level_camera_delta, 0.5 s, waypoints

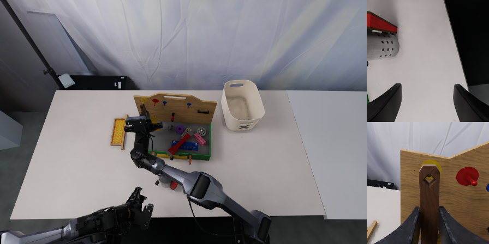R -157 781 459, -3 24 97, 99 -14 7, 20. L -153 871 89, 27 93 26, -28 34 -90, 61. Camera 988, 2 88 48, 100 -2 0

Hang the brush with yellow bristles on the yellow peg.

R500499503500500500480 L500500500500500500501
